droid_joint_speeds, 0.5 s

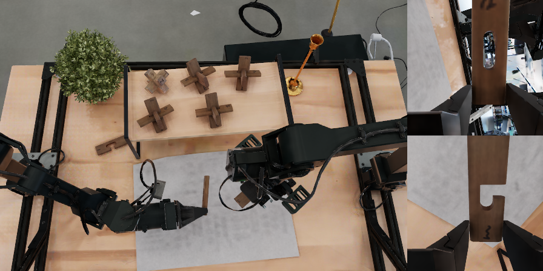R joints 7 102 93 -77 -1 -34, -33 -122 168, -1 6 -100, 76 65 3, 28. L joints -22 104 34 63 -29 -82, -97 21 146, 11 -99 -12, -17 -14 98, 28. Camera -201 26 926, 35 -2 -94, -2 -100 1

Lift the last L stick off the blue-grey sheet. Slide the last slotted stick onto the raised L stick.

[-0.01, 0.03, 0.07, -0.04, -0.01, 0.10, 1.00, 0.00, 0.13, 0.12, 0.08, -0.02, -0.17, 1.00]
